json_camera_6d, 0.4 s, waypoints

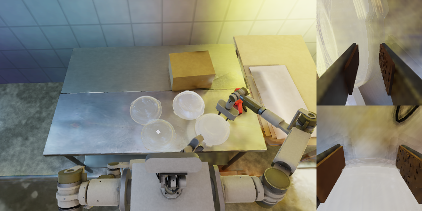R 476 85 1431, 9 43 90, 70 61 -37, 58. L 291 239 1338, 55 -14 82, -46 77 44, 24. Camera 1317, -2 -50 -86
{"right": {"position": [0.476, 0.085, 1.431], "rotation": [0.710, -0.660, 0.245, 0.698, 0.613, -0.370], "gripper": 0.058}, "left": {"position": [0.291, 0.239, 1.338], "rotation": [0.695, 0.619, -0.366, -0.458, 0.773, 0.439], "gripper": 0.024}}

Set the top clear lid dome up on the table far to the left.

{"right": {"position": [0.471, 0.088, 1.429], "rotation": [0.714, -0.652, 0.256, 0.695, 0.615, -0.373], "gripper": 0.058}, "left": {"position": [0.291, 0.231, 1.330], "rotation": [0.698, 0.614, -0.369, -0.446, 0.775, 0.448], "gripper": 0.024}}
